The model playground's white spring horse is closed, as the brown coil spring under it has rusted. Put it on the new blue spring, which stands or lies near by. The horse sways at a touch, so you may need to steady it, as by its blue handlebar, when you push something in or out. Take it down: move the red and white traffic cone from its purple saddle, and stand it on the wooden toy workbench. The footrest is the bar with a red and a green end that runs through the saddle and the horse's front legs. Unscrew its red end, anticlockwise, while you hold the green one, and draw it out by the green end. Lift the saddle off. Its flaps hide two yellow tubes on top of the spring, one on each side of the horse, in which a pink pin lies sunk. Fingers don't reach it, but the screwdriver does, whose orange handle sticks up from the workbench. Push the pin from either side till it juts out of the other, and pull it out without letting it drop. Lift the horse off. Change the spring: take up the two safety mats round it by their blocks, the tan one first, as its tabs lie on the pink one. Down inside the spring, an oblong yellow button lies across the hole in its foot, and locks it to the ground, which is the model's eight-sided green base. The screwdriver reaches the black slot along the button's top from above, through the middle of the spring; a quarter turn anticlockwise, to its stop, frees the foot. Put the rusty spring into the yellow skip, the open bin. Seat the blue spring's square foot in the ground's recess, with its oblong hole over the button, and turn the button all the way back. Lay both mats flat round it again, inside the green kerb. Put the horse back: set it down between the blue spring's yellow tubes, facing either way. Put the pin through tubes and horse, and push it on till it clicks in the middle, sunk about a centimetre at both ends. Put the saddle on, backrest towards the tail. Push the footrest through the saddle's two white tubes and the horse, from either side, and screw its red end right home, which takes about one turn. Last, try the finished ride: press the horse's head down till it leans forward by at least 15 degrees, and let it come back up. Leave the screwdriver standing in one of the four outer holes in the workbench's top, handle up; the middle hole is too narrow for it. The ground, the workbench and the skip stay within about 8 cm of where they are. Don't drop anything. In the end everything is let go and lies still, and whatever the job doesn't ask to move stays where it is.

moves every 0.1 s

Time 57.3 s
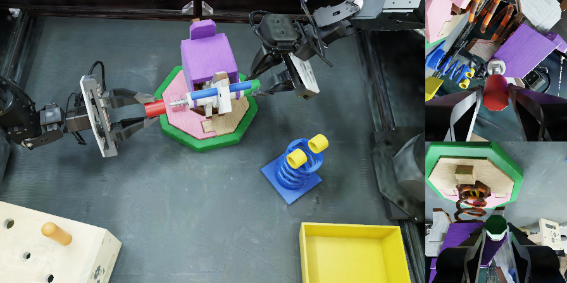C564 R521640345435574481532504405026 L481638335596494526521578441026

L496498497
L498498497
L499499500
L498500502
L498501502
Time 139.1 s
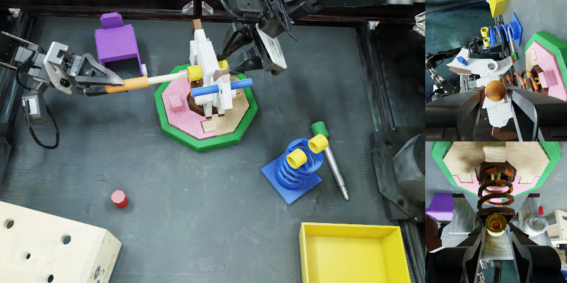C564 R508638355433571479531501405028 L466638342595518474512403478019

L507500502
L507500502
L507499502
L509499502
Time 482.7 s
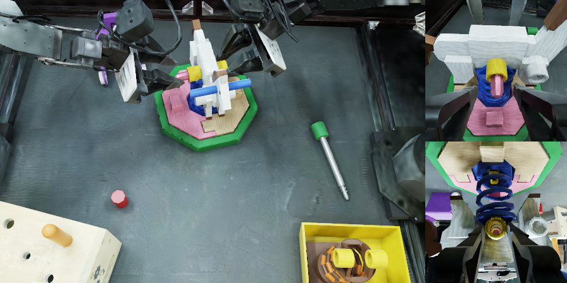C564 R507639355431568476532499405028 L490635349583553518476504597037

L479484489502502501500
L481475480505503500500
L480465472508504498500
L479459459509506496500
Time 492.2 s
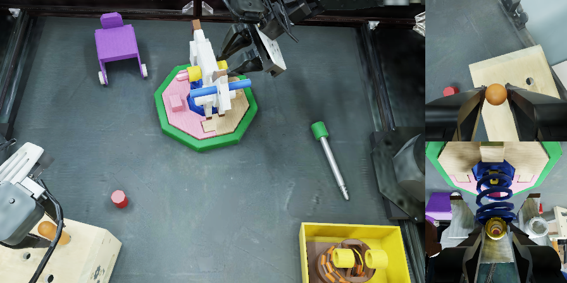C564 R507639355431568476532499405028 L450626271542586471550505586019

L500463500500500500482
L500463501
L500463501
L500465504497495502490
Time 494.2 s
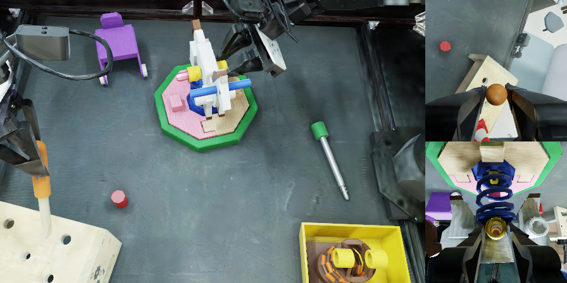C564 R507639355431568476532499405028 L452605288541581459467555576019

L497509511487483510490
L497509511487483510490
L497510511486483510490
L496510511486483510490
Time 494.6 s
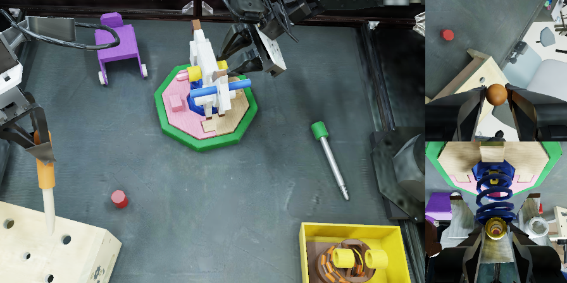C564 R507639355431568476532499405028 L452607294542579455444562556019

L497510510486482510490
L497510509486483510490
L497510509486483509490
L497510509485483509490
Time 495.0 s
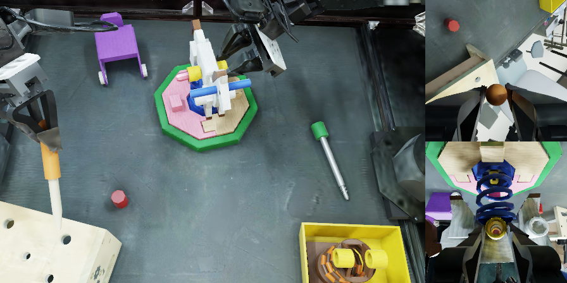C564 R507639355431568476532499405028 L453609298545575452429563532019

L497510509485484509490
L497508505490490507490
L496508504490491507490
L497509503489491507490
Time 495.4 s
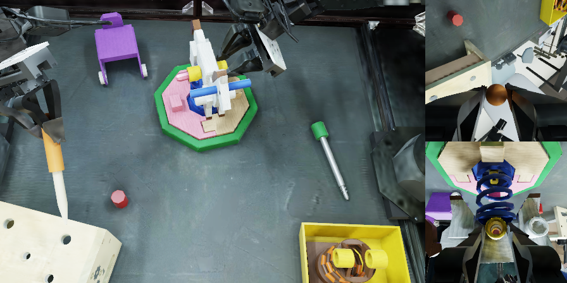C564 R507639355431568476532499405028 L453610301547573450422561514019

L498509506489489507490
L498509506489489507490
L497509505489489507490
L497509505489489507490
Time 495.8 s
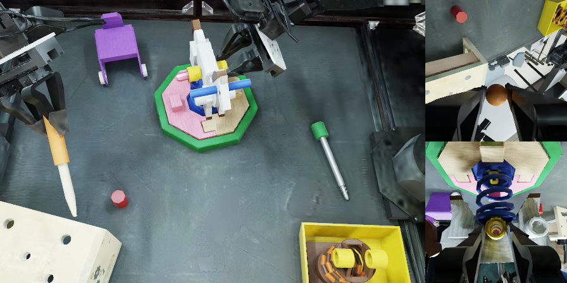C564 R507639355431568476532499405028 L453611304550570449418556497019

L497508502492493505490
L498507499495497503490
L498506497497500502490
L498505497497500502490
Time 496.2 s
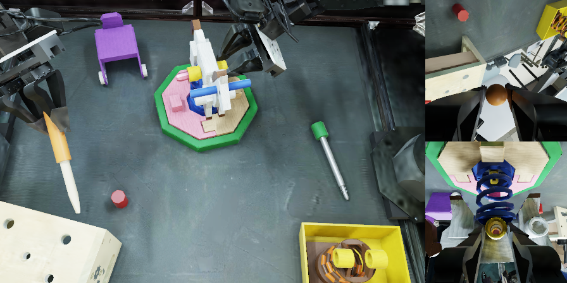C564 R507639355431568476532499405028 L453612305551569448417555491019

L497506497497500503490
L497506497497500503490
L498506498498500502490
L498506498498500502490
L498507501492495505490
L497509505487489507490
L497511508483485509490
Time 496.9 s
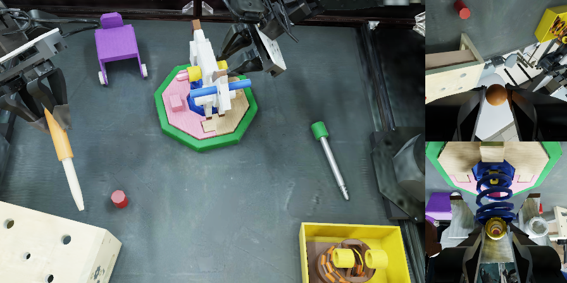C564 R507639355431568476532499405028 L453612306552567447416552484019

L498510509482484508490
L498510508482484508490
L498509508482484508490
L498510507481485508490
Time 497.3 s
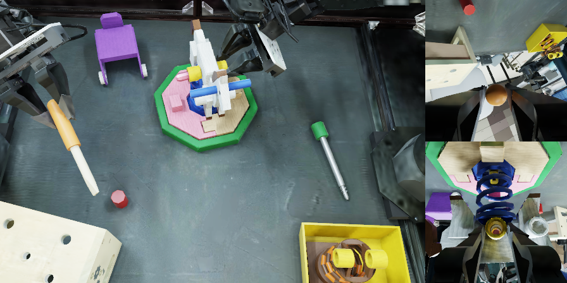C564 R507639355431568476532499405028 L453615311558561446419538456019

L498510507481485508490
L498510507480485508490
L498509507480485507490
L498509507479486507490
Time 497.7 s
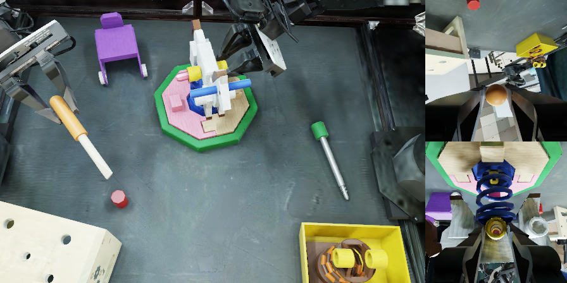C564 R507639355431568476532499405028 L452617315563555446426521436019

L498509507479486507490
L498509507479486507490
L499509506479485506490
L498509506478486506490
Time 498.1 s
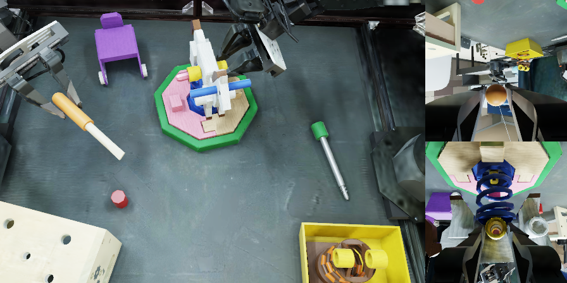C564 R507639355431568476532499405028 L452620319569548446438501421019

L498508506478486506490
L499508507477487506490
L499508506478487505490
L498509506477487505490
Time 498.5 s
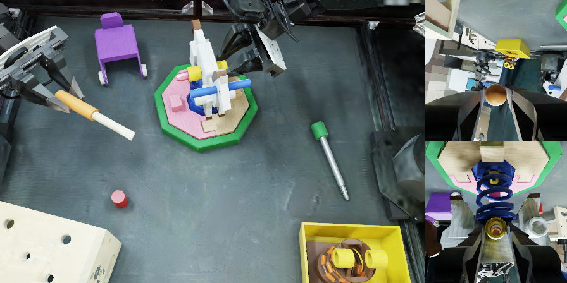C564 R507639355431568476532499405028 L452622323575541448452479415019

L498509506477487505490
L498509506476487505490
L499508506476488505490
L499508506476488505490
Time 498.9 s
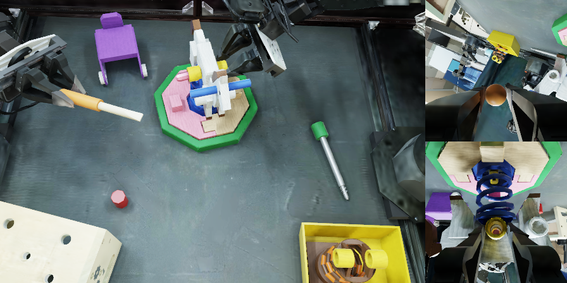C564 R507639355431568476532499405028 L452625326580535450465460415019

L499508505476488504490
L498509505476488504490
L498509506475488504490
L498509506475488504490
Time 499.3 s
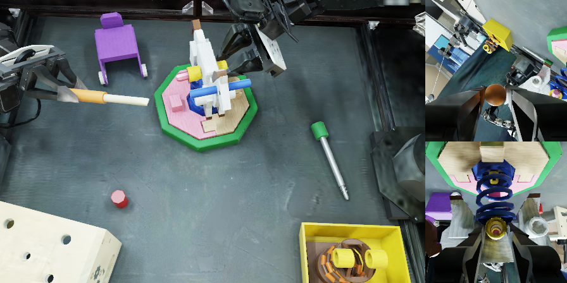C564 R507639355431568476532499405028 L452628330585527455481436425019

L498509506475488504490
L498509506475489503490
L499509506475489503490
L499509506475489503490
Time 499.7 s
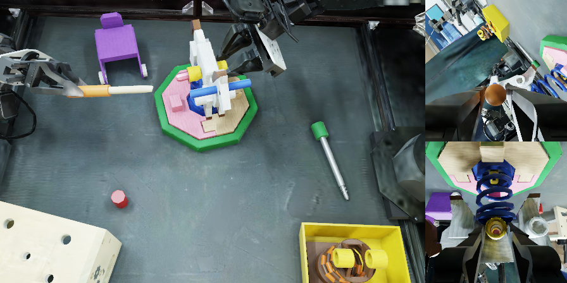C564 R507639355431568476532499405028 L452631334590520461493419441019

L499509506474489503490
L500510506474489503490
L501510507474489503490
L502510507476490502490
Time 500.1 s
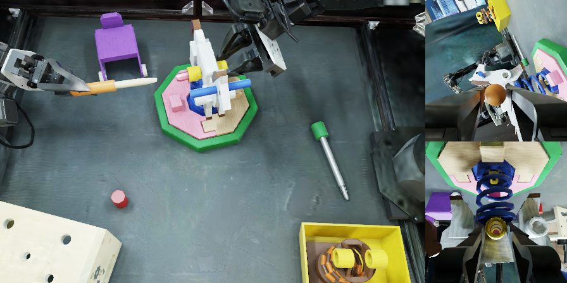C564 R507639355431568476532499405028 L453634337593516467502408461019

L501510506479491502490
L501508503483493502490
L502506500486495501490
L503505498489497501490
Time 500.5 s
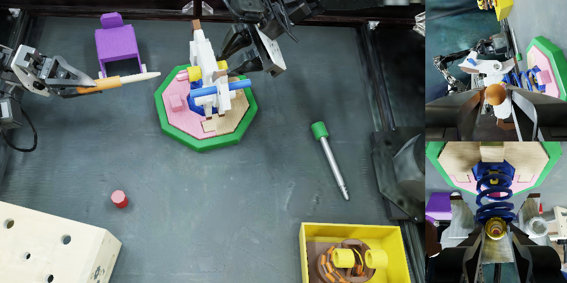C564 R507639355431568476532499405028 L454638341596513474507403478019

L504505497490498500490
L505504496491498500490
L505504496492498500490
L503502495494499500490
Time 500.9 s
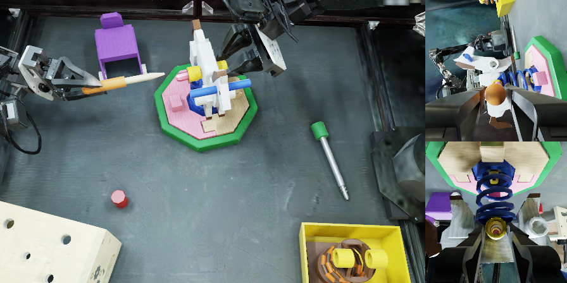C564 R507639355431568476532499405028 L456639341596512476508402484019

L501501494495500500490
L500499494496501500490
L499500494496501500490
L499500494496501500490
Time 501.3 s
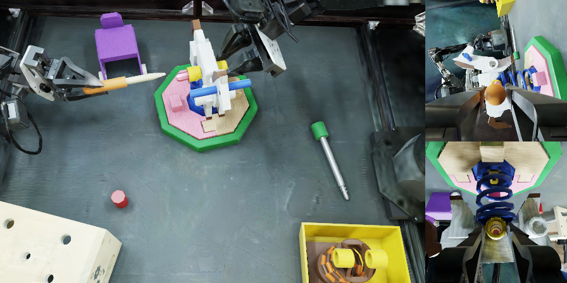C564 R507639355431568476532499405028 L456639342596512476508402485019

L499500494496500500490
L499499494496500500490
L499499494496500500490
L499499494496501500490
L499499493497501500490
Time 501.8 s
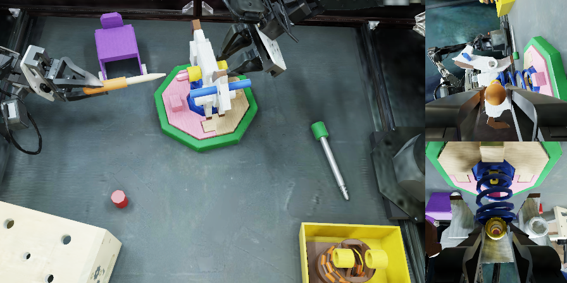C564 R507639355431568476532499405028 L456640342596512476509401485019

L499499493497501499490
L499499494497500499490
L499499494497500499490
L499498494497500500490
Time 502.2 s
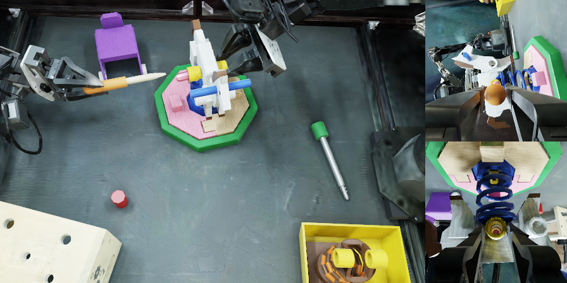C564 R507639355431568476532499405028 L457640342596512476509401485019

L499499493497501500490
L499499493497501500490
L499499493497501499490
L499499493496501499490
L499498493497501499490
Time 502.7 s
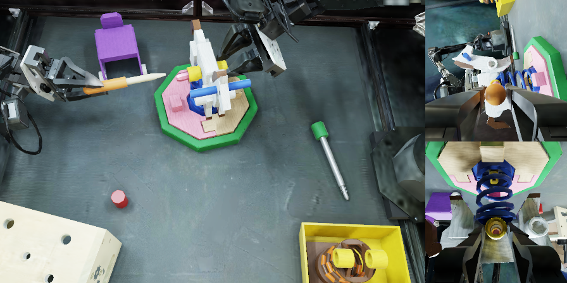C564 R507639355431568476532499405028 L456640342596512476509401485019

L499498494497500500490
L499498494497500500490
L500498496498500499490
L501497498498501498490
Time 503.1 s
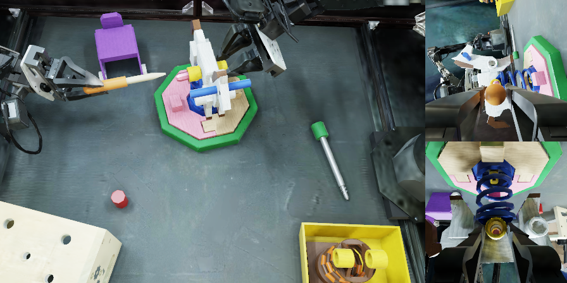C564 R507639355431568476532499405028 L457639342596512476509402485019

L502496499499501498490
L504496496
L505497493497502498490
L506498491496502498490
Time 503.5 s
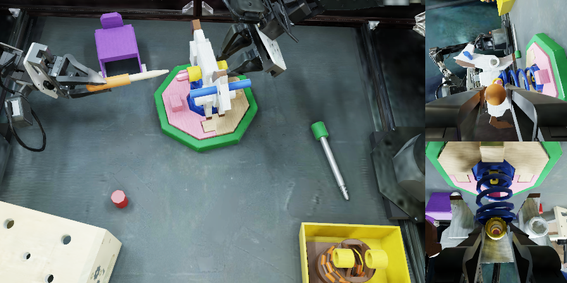C564 R507639355431568476532499405028 L458639343596511475508402484019

L506499492496502499490
L507499493496502499490
L507500494496501500490
L504501494496501500490
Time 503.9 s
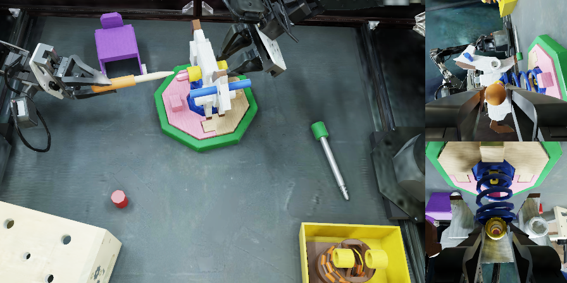C564 R507639355431568476532499405028 L461639342596511474507401484019

L502500494496500500490
L499502495497500501490
L497503494497501501490
L497502494497501501490
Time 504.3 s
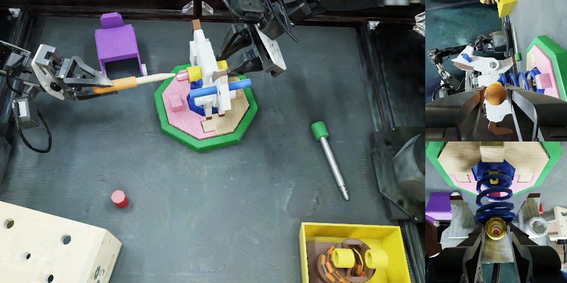C564 R507639355431568476532499405028 L461639342596511474507401485019

L498501495497500501490
L498500496497500500490
L498499496497500500490
L498499495496500500490
L498498496497500499490
L498498497497500499490
L498498496497500499490
L498499496497500500490
L498499497497500500490
L498499494496500499490
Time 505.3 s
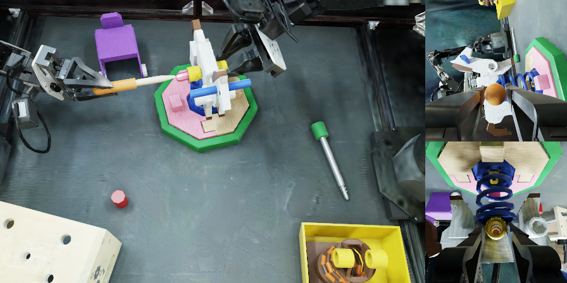C564 R507639355431568476532499405028 L461640342595512473508402485019

L498498491494500499490
L498499488493500499490
L498499487493500500490
L499499490495500500490
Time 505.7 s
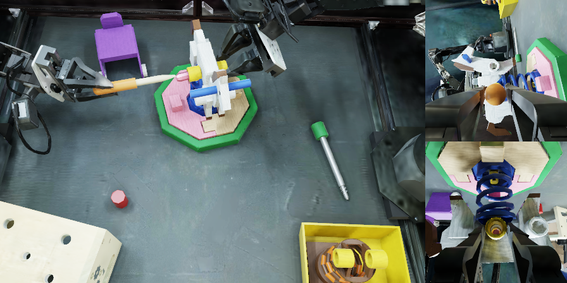C564 R507639355431568476532499405028 L461640341596511473507401486019

L501498494497500499490
L501498497
L503498497
L504499497
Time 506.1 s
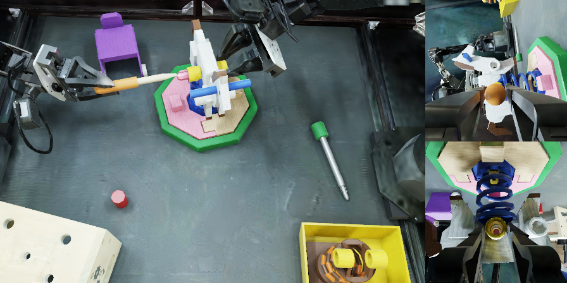C564 R507639355431568476532499405028 L462639342596510474507401486019

L506499496
L506499495
L506499496
L506499496
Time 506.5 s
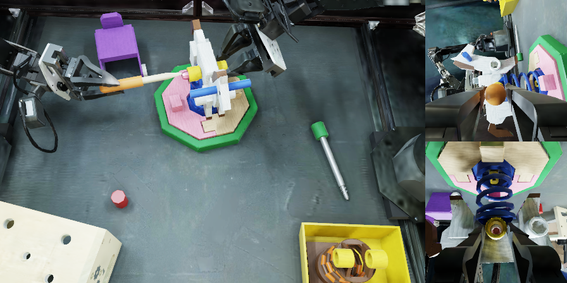C564 R507639355431568476532499405028 L464639342596510474507401486019

L504500496
L502500495
L499501495497500500490
L497501494496500501490
